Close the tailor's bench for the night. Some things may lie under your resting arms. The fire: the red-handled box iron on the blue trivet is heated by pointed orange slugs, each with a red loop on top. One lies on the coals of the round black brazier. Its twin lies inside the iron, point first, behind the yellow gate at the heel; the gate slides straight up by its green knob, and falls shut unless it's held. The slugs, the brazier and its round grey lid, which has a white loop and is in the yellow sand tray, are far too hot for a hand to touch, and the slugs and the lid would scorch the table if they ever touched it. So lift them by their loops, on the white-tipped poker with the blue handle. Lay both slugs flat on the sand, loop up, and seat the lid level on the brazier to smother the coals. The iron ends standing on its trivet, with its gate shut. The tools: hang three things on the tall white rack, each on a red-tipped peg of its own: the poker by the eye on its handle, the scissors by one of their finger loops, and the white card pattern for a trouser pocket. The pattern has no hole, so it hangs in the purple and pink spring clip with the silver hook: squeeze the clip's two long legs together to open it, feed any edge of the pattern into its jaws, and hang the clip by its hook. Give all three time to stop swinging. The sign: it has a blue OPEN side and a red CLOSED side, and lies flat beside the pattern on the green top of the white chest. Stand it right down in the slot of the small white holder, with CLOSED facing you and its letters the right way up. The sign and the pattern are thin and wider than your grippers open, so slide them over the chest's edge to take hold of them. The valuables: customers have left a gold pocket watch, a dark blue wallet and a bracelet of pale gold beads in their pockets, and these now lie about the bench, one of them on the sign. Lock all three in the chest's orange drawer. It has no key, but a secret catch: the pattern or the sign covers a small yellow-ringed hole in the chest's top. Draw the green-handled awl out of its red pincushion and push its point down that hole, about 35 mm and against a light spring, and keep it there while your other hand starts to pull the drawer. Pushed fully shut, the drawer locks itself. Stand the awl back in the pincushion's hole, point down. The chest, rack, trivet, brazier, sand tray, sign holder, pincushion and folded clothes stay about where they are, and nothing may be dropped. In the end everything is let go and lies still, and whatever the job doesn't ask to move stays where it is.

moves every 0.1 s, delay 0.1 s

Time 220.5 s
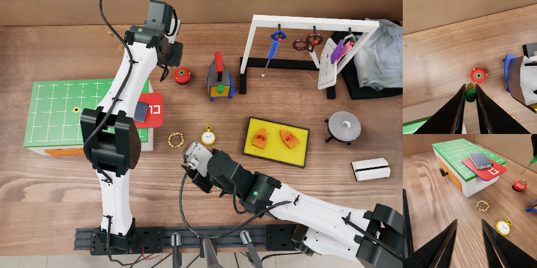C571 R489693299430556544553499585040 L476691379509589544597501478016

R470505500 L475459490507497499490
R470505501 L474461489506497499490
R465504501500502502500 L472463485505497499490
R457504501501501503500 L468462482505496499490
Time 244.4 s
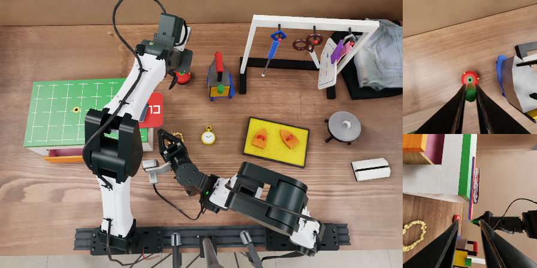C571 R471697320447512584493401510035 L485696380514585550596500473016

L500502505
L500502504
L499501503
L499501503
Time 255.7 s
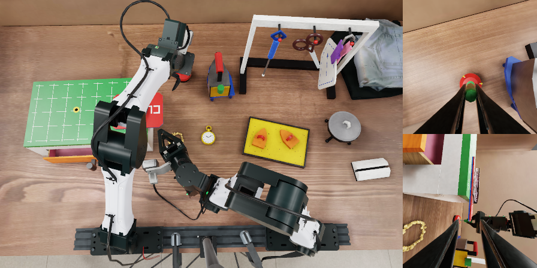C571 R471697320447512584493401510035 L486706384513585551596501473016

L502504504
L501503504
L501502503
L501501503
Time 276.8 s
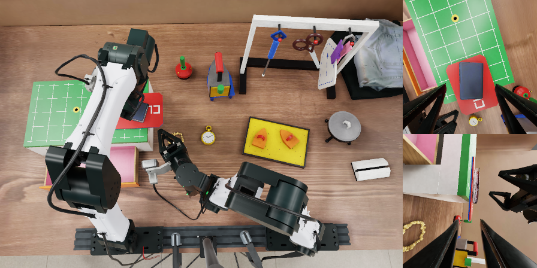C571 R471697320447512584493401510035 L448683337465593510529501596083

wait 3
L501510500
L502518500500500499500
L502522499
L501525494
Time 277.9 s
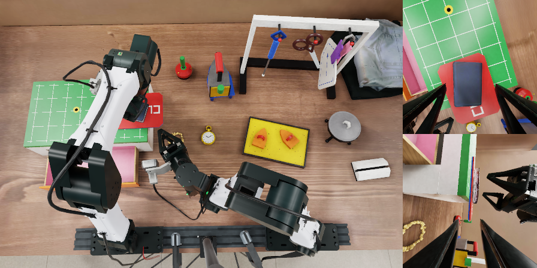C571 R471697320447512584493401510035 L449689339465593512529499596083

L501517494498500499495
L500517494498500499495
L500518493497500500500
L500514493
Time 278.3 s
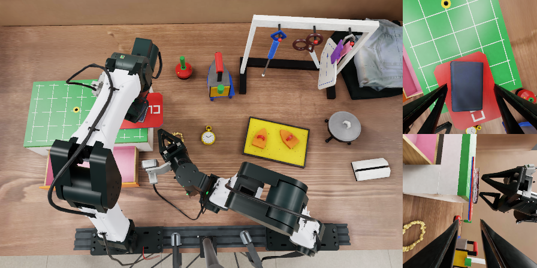C571 R471697320447512584493401510035 L449692339465593512529498596079

L500511493
L500510493
L500509494
L500509494
L500509494
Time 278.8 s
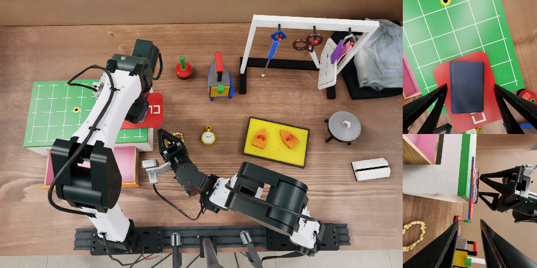C571 R471697320447512584493401510035 L449694339465593512529499596079

L500507495
L500504497
L500502499
hold
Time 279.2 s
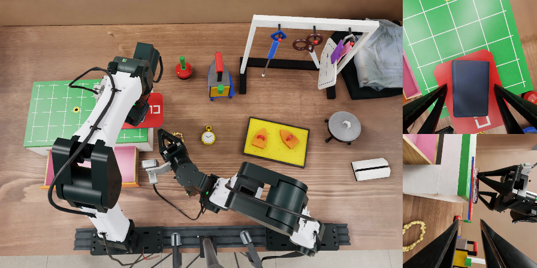C571 R471697320447512584493401510035 L449695338465593510529501596079

hold
hold
L501500500500500499462
L501500500500500499462
L500500500500500499483
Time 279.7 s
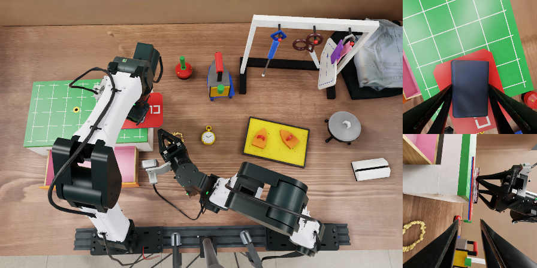C571 R471697320447512584493401510035 L449696338465593510529501596058

L500500500500500499485
L500500500500500499485
L500500500500500499485
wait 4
L501488502501500500490
L501476505502500499490
L491458498503506499490
L480445493505512500490
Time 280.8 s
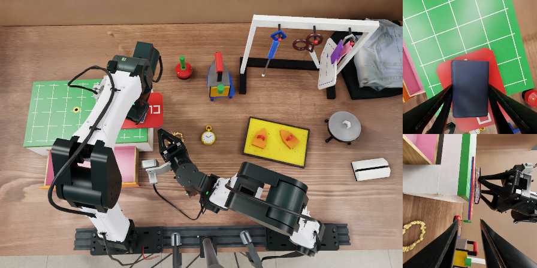C571 R471697320447512584493401510035 L449694337467594508529502596057

L469441483505520501490
L463440480506524502490
L464454475503527503490
L467469471499528504490
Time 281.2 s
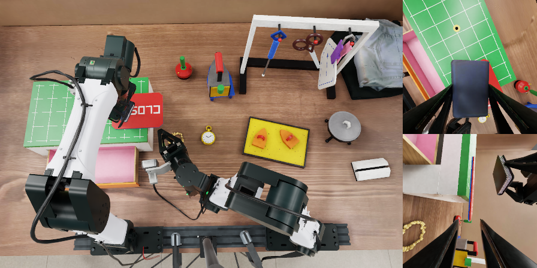C571 R471697320447512584493401510035 L441678332471594519544496590057

L477482477497523504490
L476485478499524504490
L473487476500526503490
L478487481500521503490
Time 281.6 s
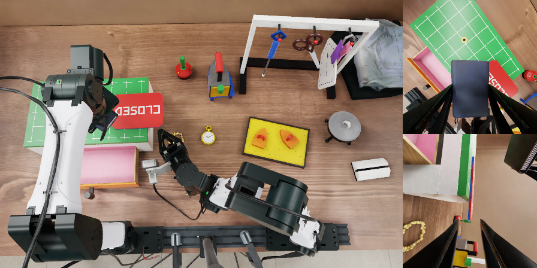C571 R471697320447512584493401510035 L432673324474594523562498578057

L479489481501523503490
L476496479500525503490
L480497481500520503490
L481499482501523503490
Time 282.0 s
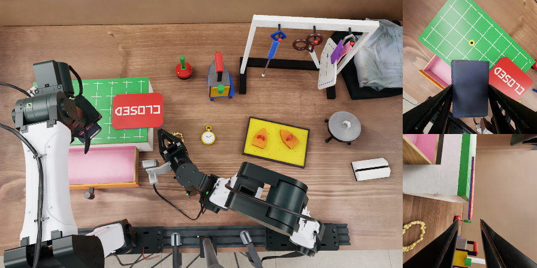C571 R471697320447512584493401510035 L423673317479594527575498566057

L479504480501525503490
L482503481501521503490
L483506483501523503490
L482510483502524503490
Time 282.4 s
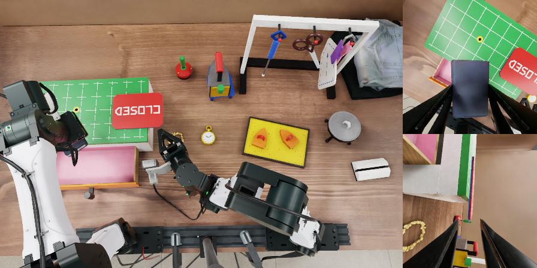C571 R471697320447512584493401510035 L416676310483594530586499552057

L483511483501522503490
L484514483502523503490
L483516485503524503490
L482518483502523503490
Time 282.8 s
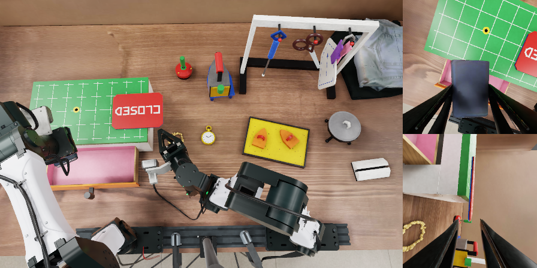C571 R471697320447512584493401510035 L409683304489594532593499536057

L484521485502523503490
L485524487502522502490
L487526488501520501490
L489522491501518501490
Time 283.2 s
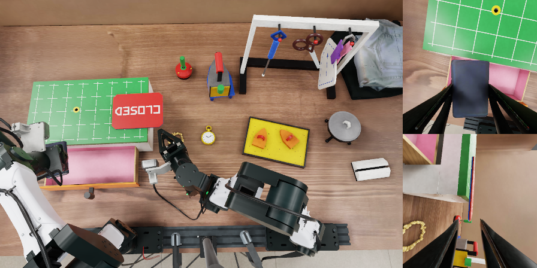C571 R471697320447512584493401510035 L402691298494594534598499520057

L493518496502514502490
L496515500502510502490
L499513501501507501490
L499511501501505500490
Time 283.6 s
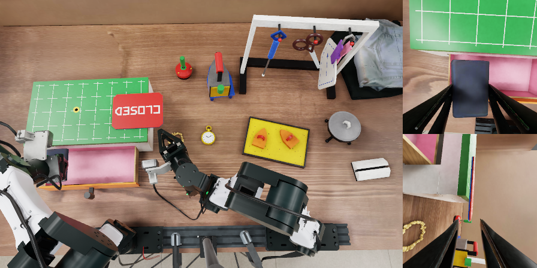C571 R471697320447512584493401510035 L400698296497594535600500508057

L498509500501503500490
L498508500
L498507500
L498507500501502500490
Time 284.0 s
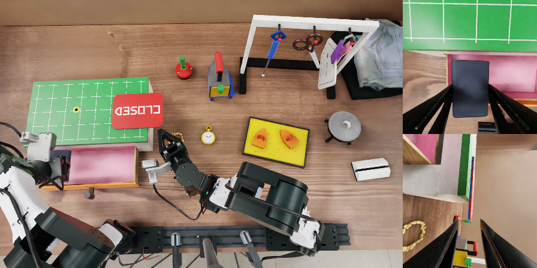C571 R471697320447512584493401510035 L399702296498594535600500505057

L498507500
L498504500
hold
L498499501
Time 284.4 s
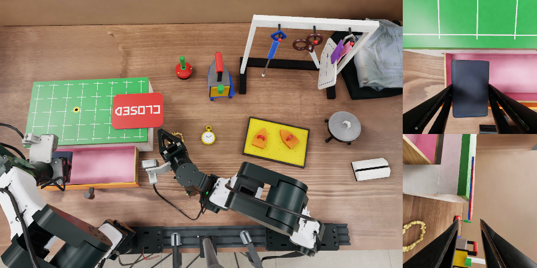C571 R471697320447512584493401510035 L399704296498594535600500504057

L498498501
L498498501
L499498501
L499498501
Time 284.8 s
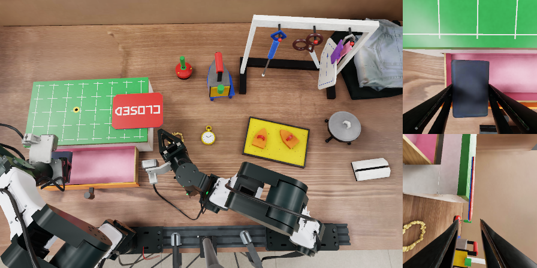C571 R471697320447512584493401510035 L399705296499594535600500504057

L499499501
L499499501
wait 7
L500502503
L501504506
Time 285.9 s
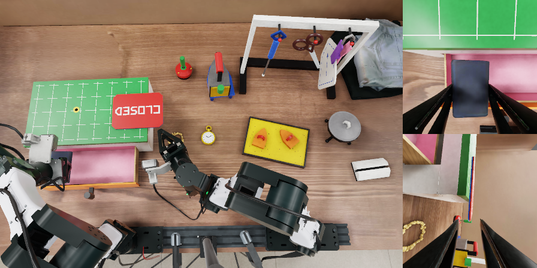C571 R471697320447512584493401510035 L399704296498593536600500503057

L502509506
L503513503
L506518501
L508521499497500497490
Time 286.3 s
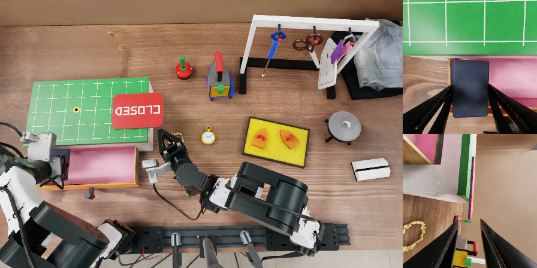C571 R471697320447512584493401510035 L397706298496592538600503504057

L508524498497500497490
L507524497498500498490
L508519496498500498490
L508516495498500497490
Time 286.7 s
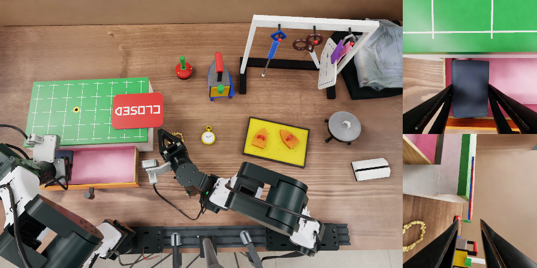C571 R471697320447512584493401510035 L397712299497593538600502503057

L506514497
L506515497
L507514497
L507514496
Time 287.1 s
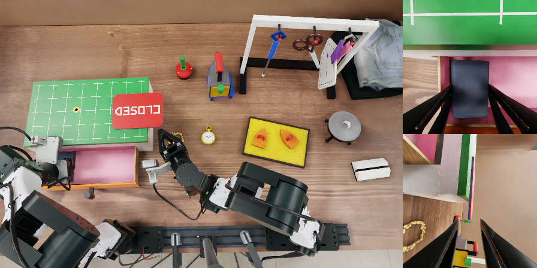C571 R471697320447512584493401510035 L397715299497593537600502503057

L507513497
L507513497
L507510497
L507508497
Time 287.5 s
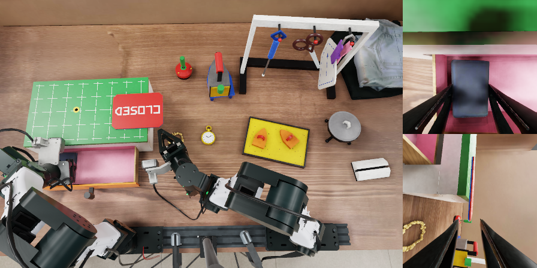C571 R471697320447512584493401510035 L397718299497593537600502503057

L507506497
L507505497
L507505497
L507505497
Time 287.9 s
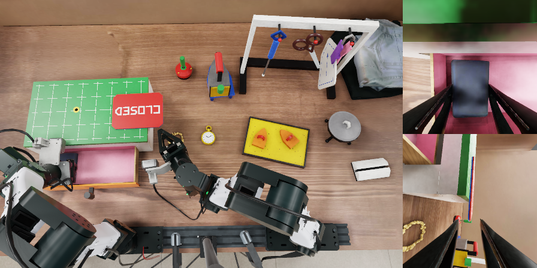C571 R471697320447512584493401510035 L397719298498593537600501503057

L505504498
L503502499
hold
hold
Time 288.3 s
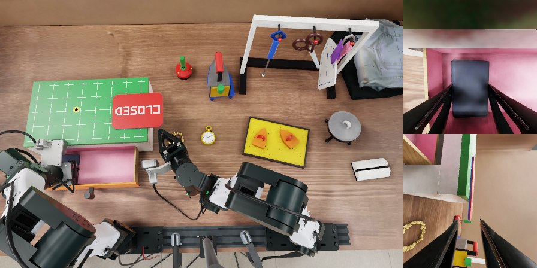C571 R471697320447512584493401510035 L398719298499593536600500503057

R496500507 L501500500499500500514
R493500515 L501500500499500500514
R489500519501499501500 L500500500500500500510
R486503520
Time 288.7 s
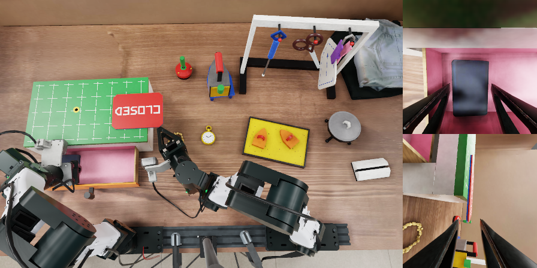C571 R471695322447511584494401509035 L398720298499593536600500503069

R486509518
R486509517
R490508512 L500492500
R494508507 L500485499
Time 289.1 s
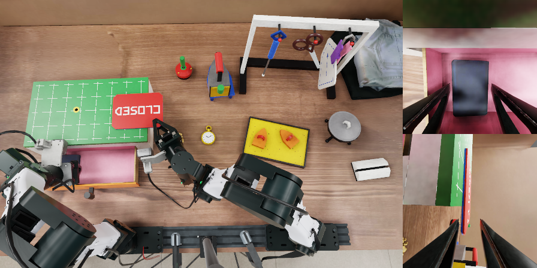C571 R467695328446509584496400509035 L399720297499593536600500503069

R496508503 L498473501
R496509503 L492462506503499504500
R497509503 L487460509504500507500
R497508503 L487465509504500506500
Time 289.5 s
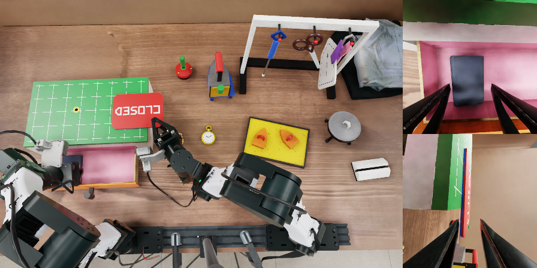C571 R467695328446509583496400509035 L401715296503594533600496504069

R499507503 L490470507503500505500
R499503502 L491473506503500505500
L491474506503500505500
L491476506503500505500
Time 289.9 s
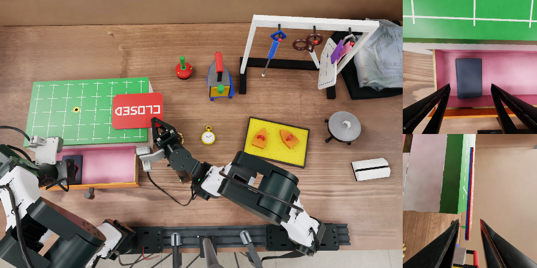C571 R466697329446511583494401509035 L401710296503594533600496504069

L491477506503500505500
L491477506503500505500
L491476506503500505500
L491478506503500505500
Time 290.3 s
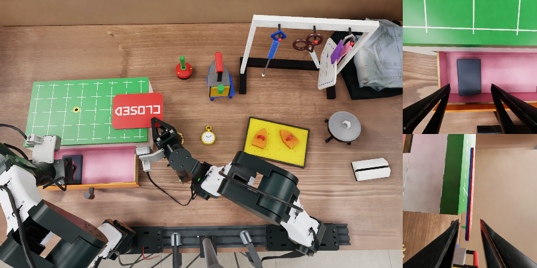C571 R466697329446511583494401509035 L401707296503594533600496504069

L491482506503500505500
L492484505503500505500
L493485505503500505500
L493485505503500505500
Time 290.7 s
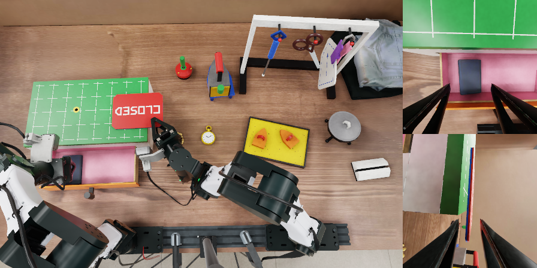C571 R466697329446511583494401509035 L400705296502594534600496504069

L493486504503500505500
L494489503502500504500
L496493502
L498497500
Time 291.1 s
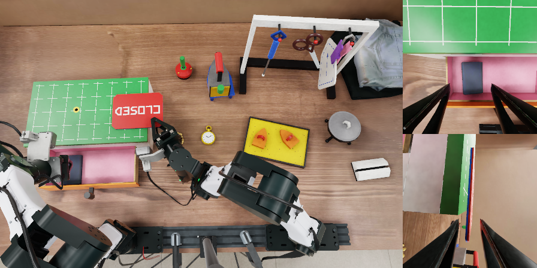C571 R466697329446511583494401509035 L399702297499593536600500503069

hold
hold
hold
R500500500500500500475
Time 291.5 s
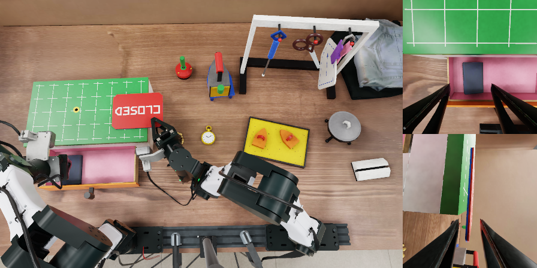C571 R466697329446511583494401509035 L399702298498593536600500503069

R500500500500500500475
R500500500500500500488
hold
hold
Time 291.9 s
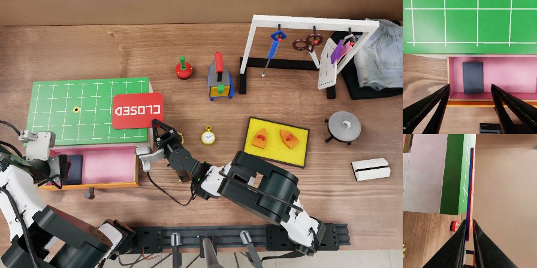C571 R466697329446511583494401509011 L398702297498593536600501504069

hold
R500496500
R499491500
R499485500
R499479500
R500479500501500502490
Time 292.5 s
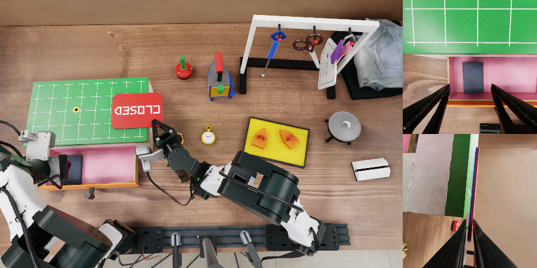C571 R466698329446513583491401510011 L398702297498593536600501504069

R500479500501500503490
R501486499501500502495
R503496498
R503496498
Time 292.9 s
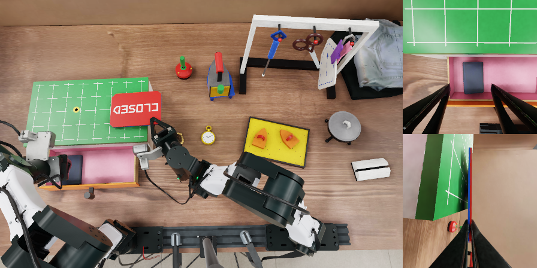C571 R465694329446511583493401509005 L398702297498593536600501504069

R503496498
R503496498
R503496498
R503497498
R502497499
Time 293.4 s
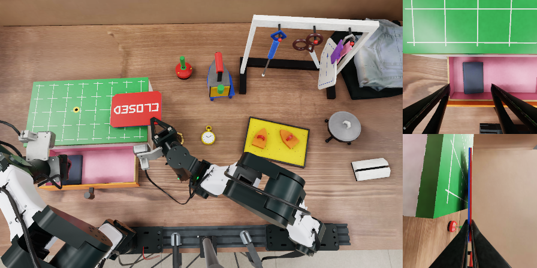C571 R465693329446512583493401509005 L398702297498593536600501504069

R501497499
R500497500
R500498500
R499498500
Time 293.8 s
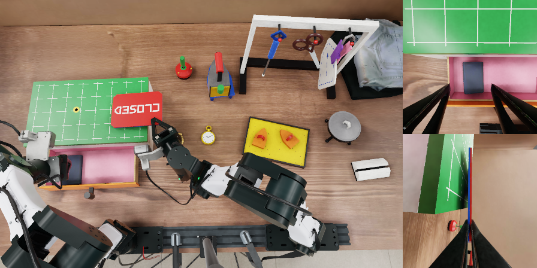C571 R466693329446512583493401509005 L399702297498593536600501504069

R499498500
R500498500
R499498500
R499498500
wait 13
R501485499
R502471497499501501497
R516469494494505504497
R530475492490510507497
R530491493490511507497
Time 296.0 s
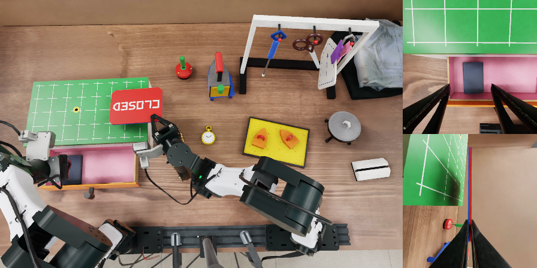C571 R468684328447513584494401512005 L399702297498593536600501504069

R535503492488514507497
R539511490485515507497
R534510491488513506497
R535502492489515510497
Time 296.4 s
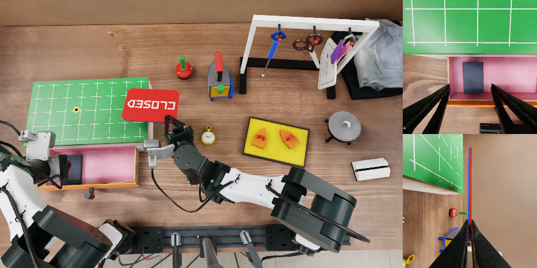C571 R478682326455520587500403523005 L399702297498593536600501504069

R539504491488517509497
R533507492490514507497
R535503493490516510497
R539506492489518510497
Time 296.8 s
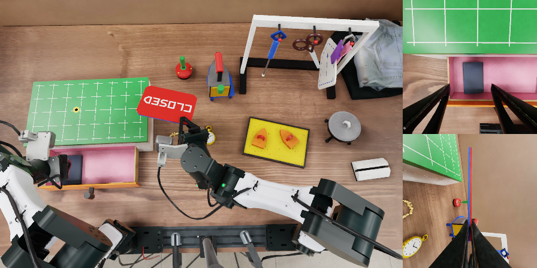C571 R489679324466527590514406533005 L399702297498593536600501504069

R533507493491515508497
R535504494492517511497
R540507493490519510497
R533507495492516508497
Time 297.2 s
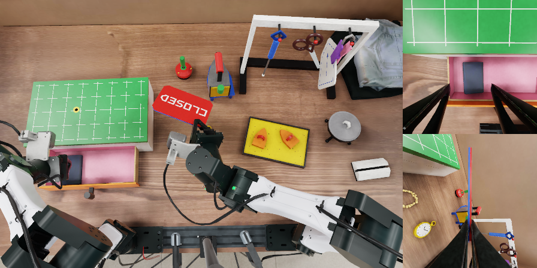C571 R500678321477535591525412540005 L399702297498593536600501504069

R535503495494518511497
R540505494492520511497
R546504492492523513497
R546499494493526516497
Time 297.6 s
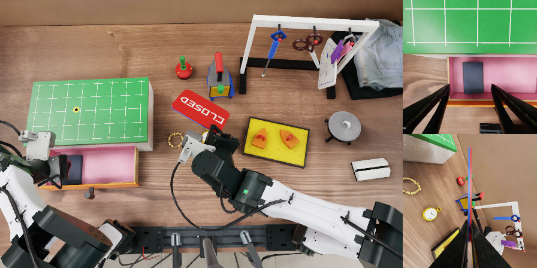C571 R511679318488543589537418544005 L399702297498593536600501504069

R541497497495525516497 L509489502500499500500
R534495499497523515497 L519477503500498499500
R528491500499521515497 L523467506501496501500
R519491502501516511497 L512475505501495502500
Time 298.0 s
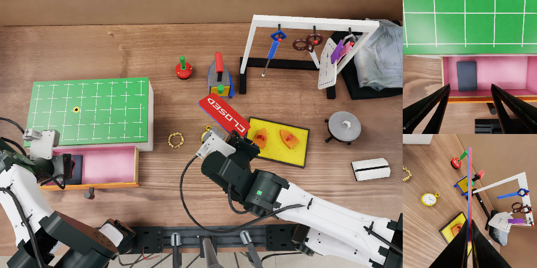C571 R524680314502551586554427542005 L404697298500594535600499502069

R519492502501515510497 L517485504500494501500
R523493501499516508497 L527493503499493499500
R528494499499518509497 L537493504499492499500
R518493502501514508497 L526499499498492498500
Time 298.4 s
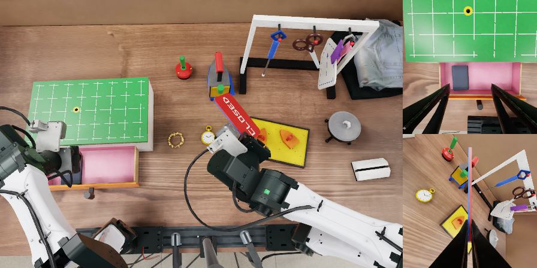C571 R531679313509555583565434536005 L412689301497592538600502503069

R518494501501514508497 L527508495496490497500
R522495500499515507497 L532513496495490497500
R526495498499517508497 L540511497495491497500
R517494501500513508497 L526510495496490498500
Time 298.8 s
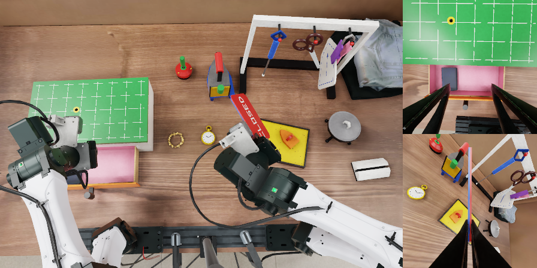C571 R537679312515557581573438530005 L421687303496592539600502505069

R516495500500513508497 L524511495495489498500
R520497499499514507497 L528511496495489499500
R523497498499515507497 L534510497495490499500
R517496500500513506497 L523511495496489499500
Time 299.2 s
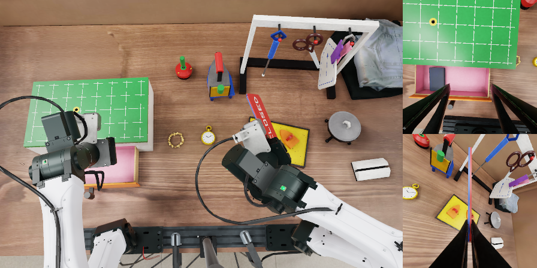C571 R545678310522561576581445520005 L436686305497592539600500508069

R513496500500511506497 L516511495496488500506
R512497500500510505497 L513511496496489501506
R513498500500510504497 L513511496496491501500
R511497501500509503497 L509511496496491501500
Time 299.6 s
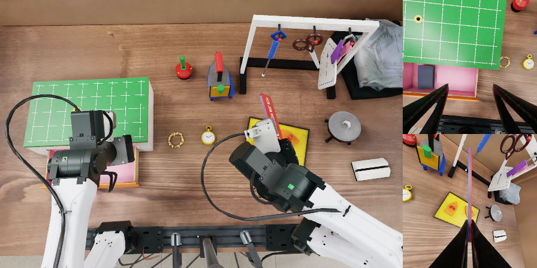C571 R550678309525563573587451512005 L444686305497592539599498512075

R510497501500508501497 L506511497496492502500
R508497501500506501497 L504510497495493502500
R507497501500506501497 L503510498496494502500
R507497501500505500497 L503508499497494502500
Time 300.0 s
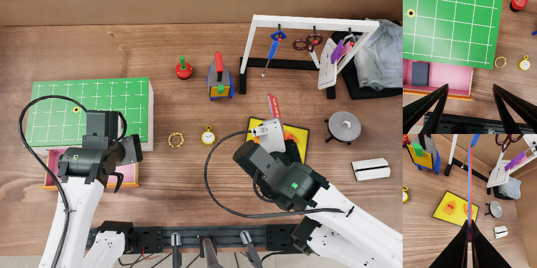C571 R552678308527565571589454507005 L449687305496593538599498516075

R507498502500505500497 L503507500498495502500
R508498502500505500497 L503507501497495502500
R507498502499504499497 L500506501497496502500
R505498501499503498497 L497505501498496503500
